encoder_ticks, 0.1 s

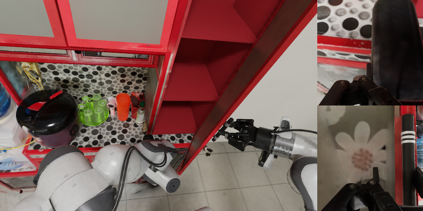R joints 21 -77 -50 -138 5 109 -64, 312 -401 540, 58 68 -45, -76 65 -1, 46. L joints -47 24 -11 -124 83 135 46, 413 -196 89, 71 9 -70, 13 -99 0, 65. Camera -2 -12 1095, 59 -21 -78, -13 -98 17
2290,1171,1482,483,2100,3290,1319,46,1515,2323,1919,632,2988,3584,2566,65

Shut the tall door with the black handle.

2240,1156,1550,381,2136,3406,1376,46,1535,2255,1941,537,3054,3609,2524,24
